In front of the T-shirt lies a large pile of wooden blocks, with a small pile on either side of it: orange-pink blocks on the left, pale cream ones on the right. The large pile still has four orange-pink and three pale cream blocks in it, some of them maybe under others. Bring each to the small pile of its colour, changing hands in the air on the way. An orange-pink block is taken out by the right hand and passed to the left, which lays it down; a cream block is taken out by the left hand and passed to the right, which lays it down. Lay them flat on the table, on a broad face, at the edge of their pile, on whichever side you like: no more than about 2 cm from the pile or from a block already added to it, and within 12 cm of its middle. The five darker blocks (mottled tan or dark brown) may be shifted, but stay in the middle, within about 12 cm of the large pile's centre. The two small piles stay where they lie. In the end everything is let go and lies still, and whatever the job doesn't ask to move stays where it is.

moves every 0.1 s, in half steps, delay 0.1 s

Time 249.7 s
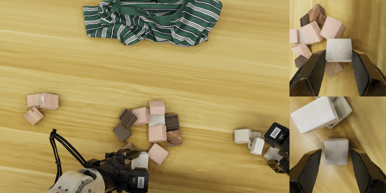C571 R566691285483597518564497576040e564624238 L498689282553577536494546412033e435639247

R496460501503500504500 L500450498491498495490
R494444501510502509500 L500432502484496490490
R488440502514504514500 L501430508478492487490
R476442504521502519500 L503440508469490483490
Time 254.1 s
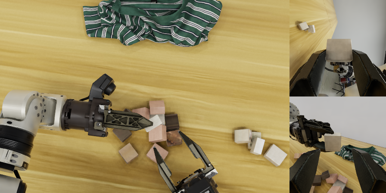C571 R509653286446480582584483551045e538642210 L504652292599501487498403476034e447637262

hold
hold
hold
R490502514502498502500
R478504528505496503500
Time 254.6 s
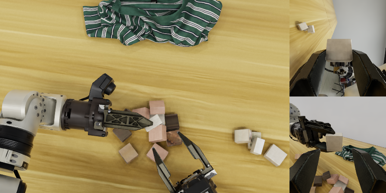C571 R509652286446480582584484551045e537642210 L504652292599501487498403476034e447637262

R473504533505496503500
R472504529
R480500524
R483498521
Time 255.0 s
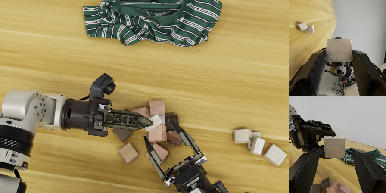C571 R505652291446477581584484552045e535644216 L504652292599501487498403476034e447637262

R488500514
R491498510
R495498505500498500460
R497498505500498500460
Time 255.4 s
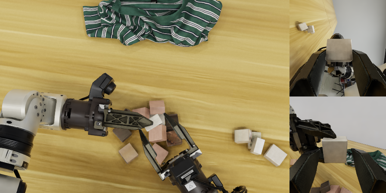C571 R503652293446478581584484552038e534645217 L504652292599501487498403476034e447637262

R498496502502498500470
R498496502502498500472
R498498502502498500472
R498498502502500500472
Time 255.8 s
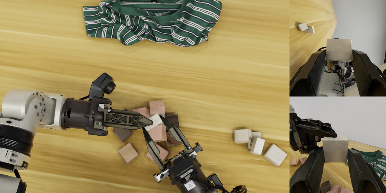C571 R503652294445478581584484553029e534645218 L504652292599501488498403476034e447637262

L500500498500502500517
L500502498500502500517
L500502498500502500515
hold
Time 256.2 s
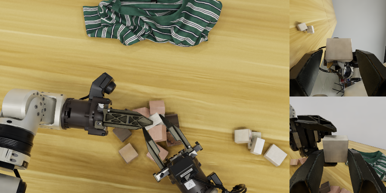C571 R503652294445478581584484553029e534645218 L504652292599500487497403476048e447637262

hold
hold
hold
R512506488491500495490 L492500501502498502500
R524510476484500490490 L484500503504496501500
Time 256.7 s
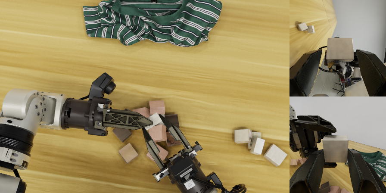C571 R503652293445478581584484553029e535644217 L503652292599501487498403476049e446637262

R534514474475500486490 L476498504507494503500
R541514481471500484490 L475498506507492503500
R547516488467502481490 L473496508509490503500
R549518490464502478490 L473496508511490502500
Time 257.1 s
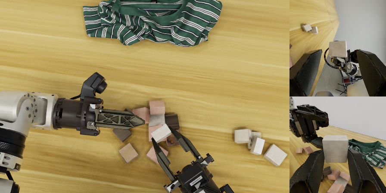C571 R508655289443495582582484556029e540642210 L500652293599504490501404472050e444637261

R549518492462502476490 L471496509511490504500
R551520492462502476490 L471496509513490504500
R552520494460504476490 L471494511513488504500
R555522491460504476490 L470494513513486504500
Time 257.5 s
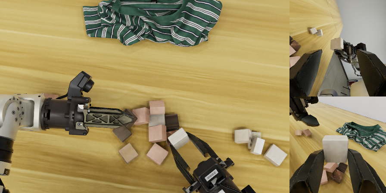C571 R516659287444522580579485559029e547637206 L495652294600508495506406466050e441637258

R555524489460504476490 L468494513515486504500
R555522489460504476490 L466494514515486504500
R555522489460504476490 L466494514515486506500
R557522487459504474490 L466494514515486506500
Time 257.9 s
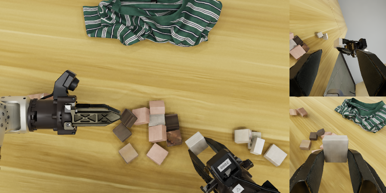C571 R524663285450548573578487562029e554633207 L490652296599511503511410459050e438638255

R558522484459504474490 L466496514515486506500
R558522484459504474490 L466496514515486506500
R560524484457504475490 L466496516515486506500
R560524484457506475490 L466496514515486506500
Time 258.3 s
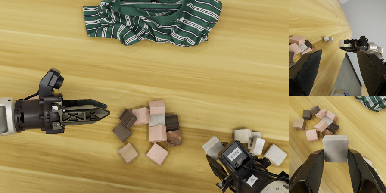C571 R532667284459570559576490564029e560630214 L484651298598514511518414452050e435637253

R558526480457506475490 L466496514515486506500e479494481
R559528478457506475490 L464496514515484508500e478494479
R563526478457506473490 L464494514517486505500
R564526479457506473490 L468494513515486504500
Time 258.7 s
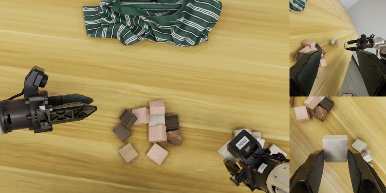C571 R541671282473588538575494566029e565626224 L478651301596517521526420446050e432637250

R546518484471506482490 L475496510511490504500
R542516483473506484490 L477496508509490505500
R542512487475506484490 L475498508509490505500
R547508492476506480490 L473500508509490505500
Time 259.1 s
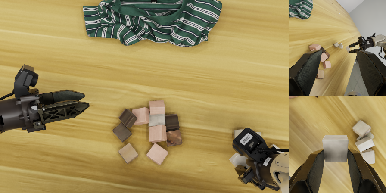C571 R546674279481595523574499567029e566623230 L475650302595517526529423443050e431637248

R537506492484506486490 L479500507507492503500
R534504495488506488490 L483500505507494503500
R534502498490506487490 L482500503505494503500
R535500500488506488490 L482500503505492503500
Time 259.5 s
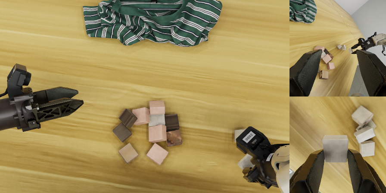C571 R550676277488599512574501567029e567621235 L473650303594517530532426441050e430637247

R532500499488504488490 L482500503505492503500
R534500498488506488490 L483500505505492503500
R534500498490506487490 L483500505505494503500
R527498502494506491490 L487502504505494503500
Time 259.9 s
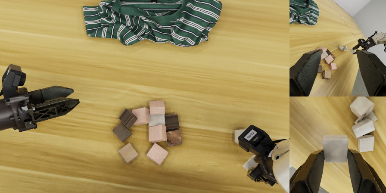C571 R553678276493600504574502567029e567619238 L471649304593517533535428440050e430636246

R521494503499504494490 L488502502
R515492508 L490502500
R514490510 L492502499
R514490510504506497490 L494504499
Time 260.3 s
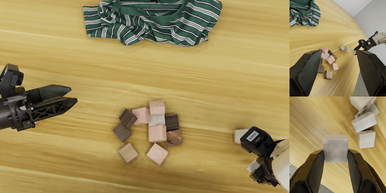C571 R554678276495600502574503567029e567619239 L471649304592518534536429439050e430636246

R512490510504506497490 L494502499
R510490511 L496502501
R507494507
R505498503
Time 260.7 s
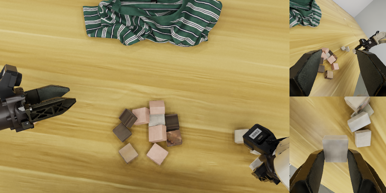C571 R555677277496600503576501566029e567618239 L470650304592518535537430439050e430636245

hold
hold
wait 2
R502522498496494501490
R502544498494488501490
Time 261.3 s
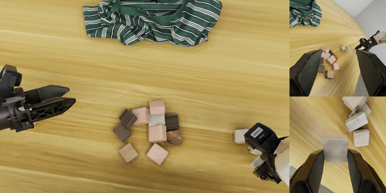C571 R556677277496600503576501565029e566619239 L470650304592518535537430439050e430637245

R502558498494486501490
R498556498494486501490
R500548498496490501490
R499542496496492501490
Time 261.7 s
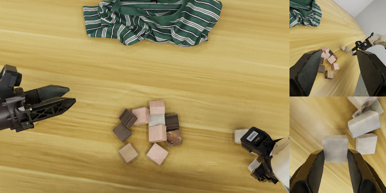C571 R557685277496600500572503569029e565621240 L470650304592518535537430439050e430637245

R500532498
R497526496
R497518496
R495512497
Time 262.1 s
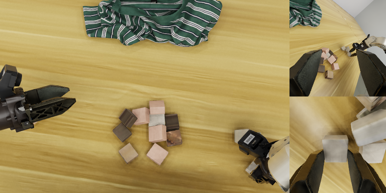C571 R557691277495600499571504571029e563623241 L470650304592518535537430439050e430637245

R495508497500498500514
R493506497500498500512
R493506497500498502510
R494504499
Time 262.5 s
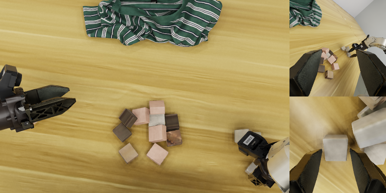C571 R557691277496600499570504571040e563623241 L470650304592518535537430439050e430637245

R496502499
hold
R500474500500496500500
R500448500500492500500
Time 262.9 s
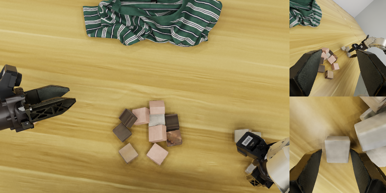C571 R556691277495600500570504572040e563623241 L470650304592518535537430439050e430637245

R488434504500484498500
R469436507500476500500
R450448516500468500500
R438460520500462498500
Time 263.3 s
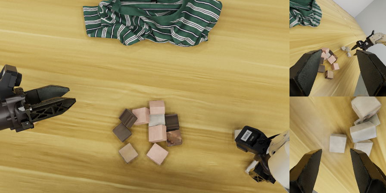C571 R554681278496600500561502579040e566618242 L470650304592518535537430439050e430637245

R454478514500472498500
R452490514500476498500
R442496520500476498500
R436494529502474498500
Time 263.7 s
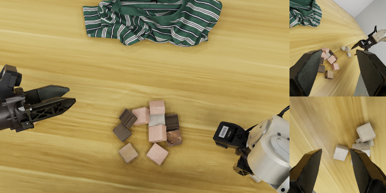C571 R544677282496600500545502589040e563617247 L470650304592518535537430439050e430637245

R439496526501474496505
R436498529501472496505
R438498528501472496500
R438500530501474496500
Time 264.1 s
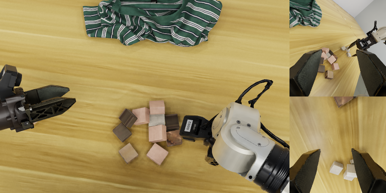C571 R531676287497600500529500596044e556617256 L470650304592518535537430439050e430637245

R436500531501472496500
R442498530501474496500
R465498520501484496500
R470498517502486498500
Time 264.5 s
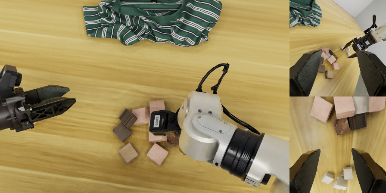C571 R520676291499600500512500599044e548617263 L470650304592518535537430439050e430637245

R471496519502488500500
R467496522502486500500
R475496518502488500500
R480496515502490498500
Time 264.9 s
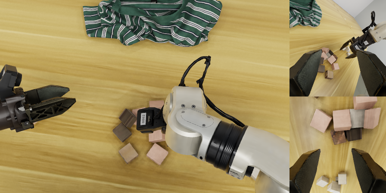C571 R514677294499600500504500600044e543617265 L470650304592518535537430439050e430637245

R482494513502492500500
R482494511502492500500
R484494513502494500500
R482494513502494500500
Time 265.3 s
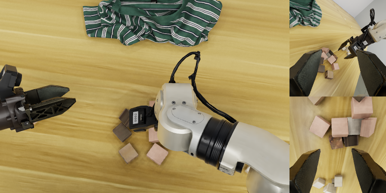C571 R512676295499600500500500600044e540616267 L470650304592518535537430439050e430637245

R484496513502494500500
R491496510
R497494507
R497494507
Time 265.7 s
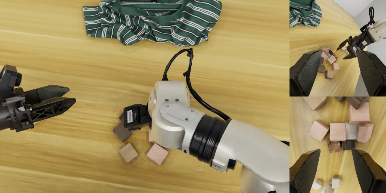C571 R510677296499600500498500600044e538616267 L470650304592518535537430439050e430637245

R497494507
R499494506
R499496504
R498496502
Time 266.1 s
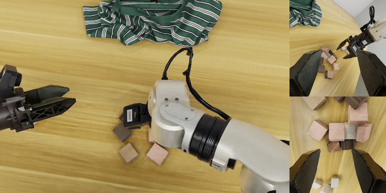C571 R510676296500600501497499600044e538616267 L470650304592518535537430439050e430637245

hold
hold
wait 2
R498514502
R498528502498502500500
